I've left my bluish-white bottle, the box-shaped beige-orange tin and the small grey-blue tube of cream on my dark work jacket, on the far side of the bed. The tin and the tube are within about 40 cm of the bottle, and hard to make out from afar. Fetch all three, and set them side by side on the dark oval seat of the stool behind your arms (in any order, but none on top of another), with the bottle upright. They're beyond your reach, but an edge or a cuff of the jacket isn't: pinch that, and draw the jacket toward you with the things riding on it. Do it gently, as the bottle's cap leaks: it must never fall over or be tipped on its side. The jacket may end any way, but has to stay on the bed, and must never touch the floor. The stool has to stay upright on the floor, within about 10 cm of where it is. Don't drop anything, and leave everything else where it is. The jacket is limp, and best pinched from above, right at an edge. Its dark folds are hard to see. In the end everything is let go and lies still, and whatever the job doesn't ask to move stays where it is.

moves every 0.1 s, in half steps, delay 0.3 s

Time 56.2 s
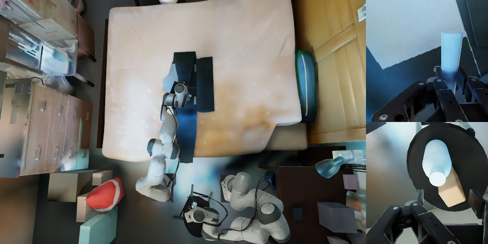C580 R496895133493598480593500464063e601771160 L472908377506598520539480590023e443810252

R558492469500490500500 L509484428500510500490
R554494471498492500500 L506486436500508500490
R556494471500492500500 L510486436500508500490
R558494471500490500500e562538533 L510486432500510500490
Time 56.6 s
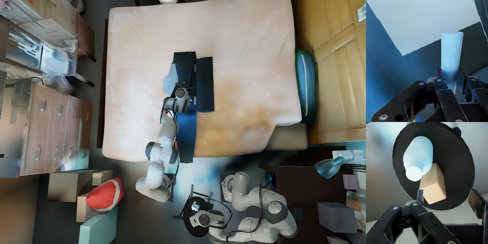C580 R506894128494598480596500471063e612775163 L474905365506598518545481588023e443799246

R558492469500490500500e560540535 L508484432500510500490
R558494469500492502500 L508484432500510500490
R560494469500490500500 L510484432500512500490
R562494468500490500500 L512484433500510500490
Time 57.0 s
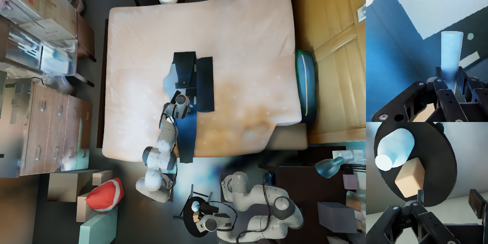C580 R516893122496598480597500477063e622781169 L476902353506598517549482585023e442790238

R558494469500490500500 L510482432500510500490
R558494469500490500500 L508484434500512500490
R558494469500490500500 L508484432500510500490
R560492469498490500500e525532543 L508484434500510500490
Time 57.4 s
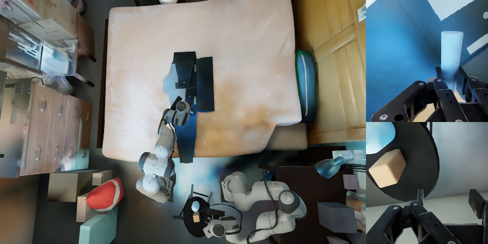C580 R530892114497598479599500486063e632789179 L478898337507598516556483581023e440780228

R560494467500490500500e522532541 L510482432500512500490
R558494469500490500500 L510482434500512500490
R558494467500490500500 L508484434500512502490
R560492467500490500500 L510484434500512502490
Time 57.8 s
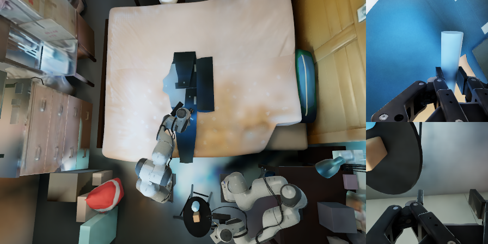C580 R542890108499598479600500494063e637793188 L480895323508599515563484576023e437773218

R560494469500492500500 L512484433500512500490
R558492467500492500500 L510482434500512500490
R554494470500490500500 L508482434500512500490
R554494470500490500500e504514516 L510484432500512500490
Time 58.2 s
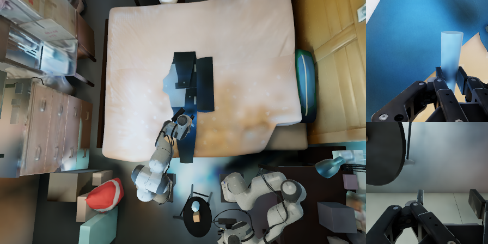C580 R554889101500598479600500502063e639797195 L482891309508599513570485570022e433768208

R547494475500494500500e506514513 L508484432500512500490
R537496478500496500500 L508482432500514500490
R535496480500494500500 L510482434500514502490
R528496486 L512482433500512500490
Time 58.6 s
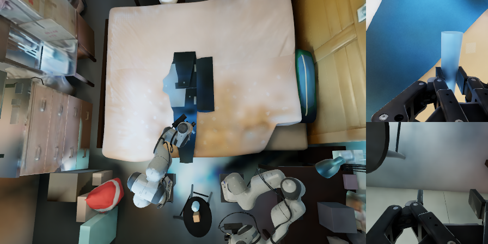C580 R565888095502598479600500509063e639799199 L484888295509599512575485564023e429764198

R519498491 L510484434500514500490
R513498492500498500500 L508484434498514500490
R509498495 L510482432498514500490
R506498497 L512480431500516500490
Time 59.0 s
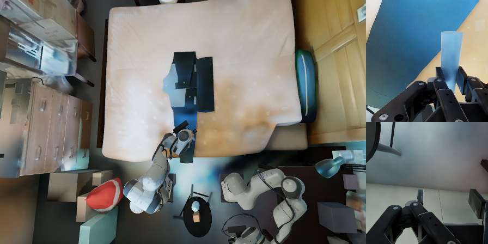C580 R571887092502598479599500512063e640801200 L486884281509599511582486556022e424762187

L510482432500516500490
Re504506499 L508482432500514500490
Re504508499 L510482434500516502490
L512484433500516502490
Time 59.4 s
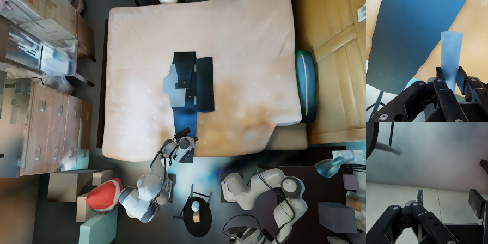C580 R573887091502598479599501513063e640801200 L487881269510599510587487548022e419762178

L510482434498516500490
L510482434498518500490
L510482434500518500490e466516453
L510482432500518500490e464518453
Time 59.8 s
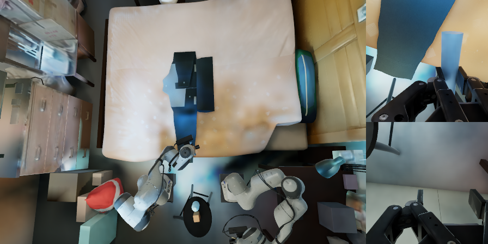C580 R573887091502598479599500513063e640801200 L489877253509599508592488536022e411764167

L508484432500520500490
L510482434500518500490
L514486431500518500490
Re508512497 L512488431500520502490
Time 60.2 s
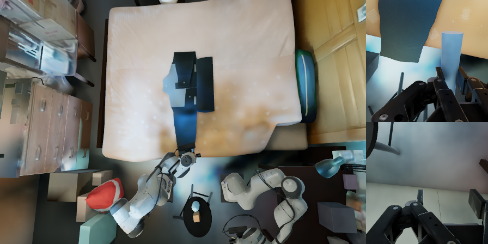C580 R573887091502598479599500513063e640801200 L491874241510599507596489525022e405767159

Re508512497 L512488433500522500490
L514490433500522500490
L516494431498522500490
L516496433500520502490
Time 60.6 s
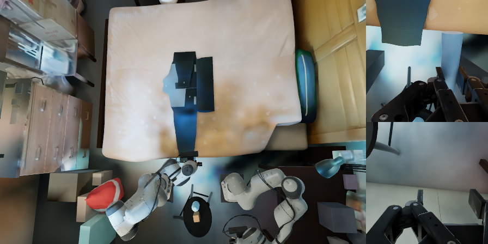C580 R573887091502598479599500513063e641802200 L493871225509599505599490509022e395771154

L518496434500522500490
L518496433500524500490
L518498433500522500490
L518500433500522502490
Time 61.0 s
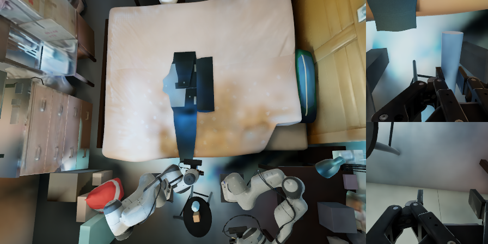C580 R573887091502598480599500513063e641803200 L496870211509600503599491492022e389774154

L520500430500522502490
Re506510499 L520500432500522500490
Re508512499 L516506435500522500490
L514512433500524500490
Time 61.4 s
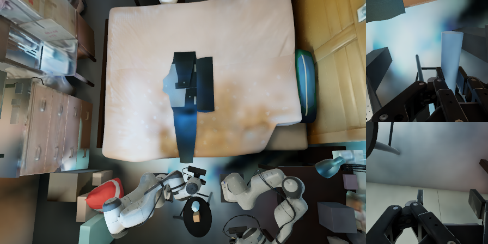C580 R573887091502598479599500513063e641803200 L500870197509600502597492475022e385775156

L514514435500522502490
L512518435500520502490
L508520436500522500490
L506522434500522500490
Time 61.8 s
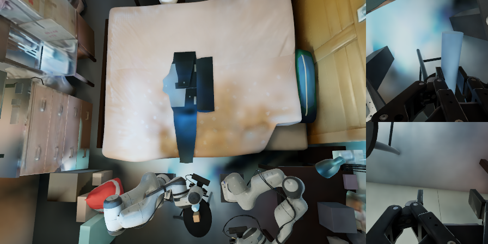C580 R573887091502598479599500513063e642804200 L502871182508600501591493459022e383774159

L504526435500520500490
L504528435500520500490
L505530437500520500490
L503530437500520500490
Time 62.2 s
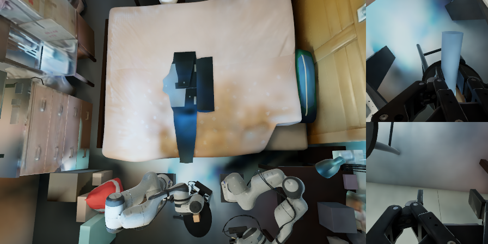C580 R573887091502598479599500513063e642804200 L503875169507600500584494445022e385772163

Re508512497 L504530435500520502490
Re508512497 L504528433500520502490
L504526435500520500490
L502528435498520500490
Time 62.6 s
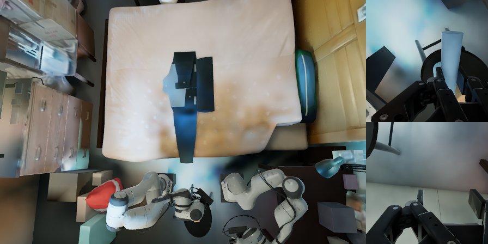C580 R573887091502598479599500513063e642805200 L503881156507600500574495433022e389770166

L502530435498518500490
L504530433500518500490
L504530433500518500490
L502528433502518502490
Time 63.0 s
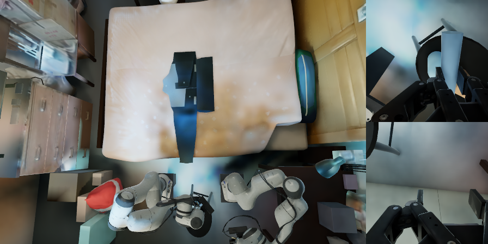C580 R573887091502598480599500513063e643806199 L503887143506600499564496423022e397767167

L504528435502516502490
L506528434500516500490
L505528437500516500490
Re506512499 L503530437500516500490
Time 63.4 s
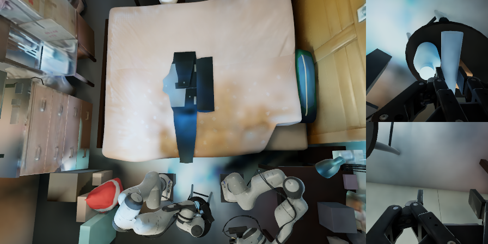C580 R573887091502598479599500513063e643806199 L502893129504600499553497415022e407765166

Re508512497 L504528433502516500490
L504530435500514500490
L504528435500514500490
L504528433500514500490
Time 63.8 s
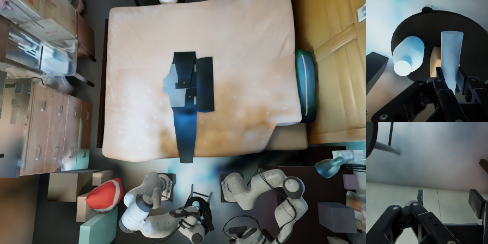C580 R573887091502598479599500513063e643806199 L502899116504600499542498409022e420764166

L504528433502514500490
L506530432500514502490
L504530433500514502490
L502528435502512500490
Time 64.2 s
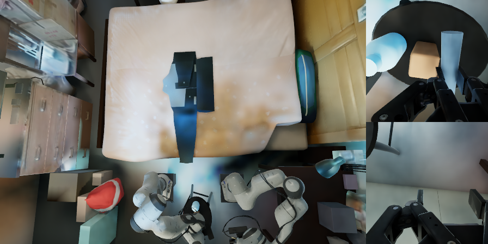C580 R573887091502598479599500513063e644807199 L502905103504600500531499405022e437765167

L503534441502510500490
L503542443500510500490
L506536459500508500490
Re506512497 L506544471500506500490
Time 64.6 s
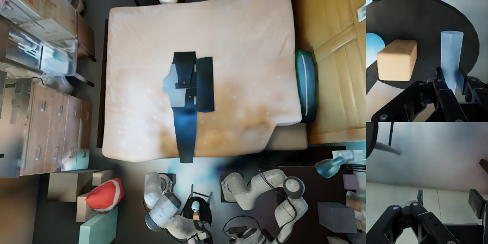C580 R573887091502598479599500513063e644808199 L502912090503600500522500402022e455771168

Re508514497 L504552475
L501544482
L504548487
L508550497
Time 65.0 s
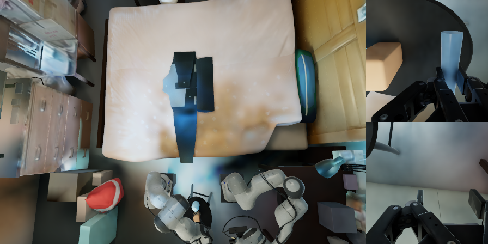C580 R573887091502598479599500513063e644808199 L502920083503600501516501401022e465778163

L501548494
L498550490
L510536497
L501542496
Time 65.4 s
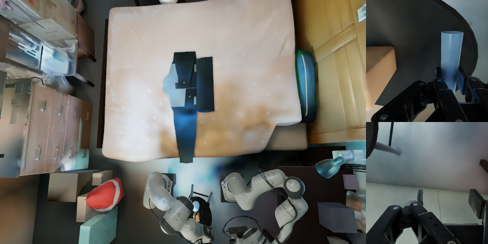C580 R573887091502598480599500513063e645809198 L503929082503600501516501401022e471784160

L499532492
L505522493
L505518495
L501522494
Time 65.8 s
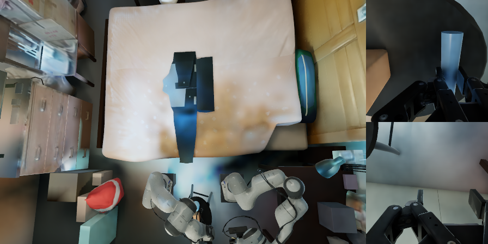C580 R573887091502598479599500513063e645809198 L502939082502600501516501401022e476790156

Re506512497 L501520494
Re506512497 L503514495
L501510496
L501512494
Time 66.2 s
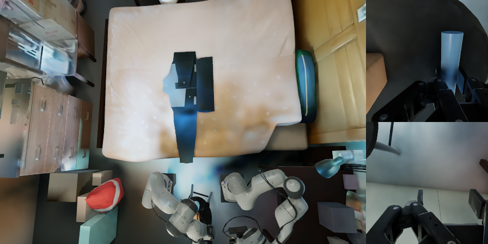C580 R573887091502598479599500513063e645809198 L502944082502600501516501401022e478793154

L501514494
L501512494
L499510496
L499508496
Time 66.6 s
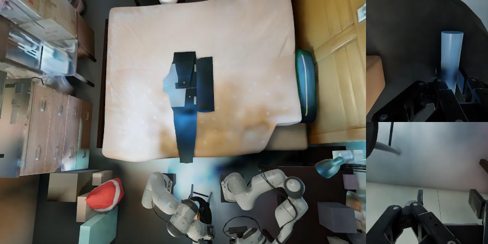C580 R573887091502598479599500513063e646810198 L502946082503600501516501401022e479794153

L499508496
L499508496
L499508496
L499508496
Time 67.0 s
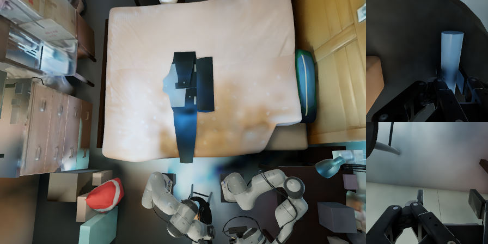C580 R573887091502598479599500513063e646811198 L502946081503600501516501401022e479794153

L499508496
L499508496
L500502498498502500522
L500498500498502500522
L500496500498500500522
L500494500500500500514
L500494498500500500505
L497498496
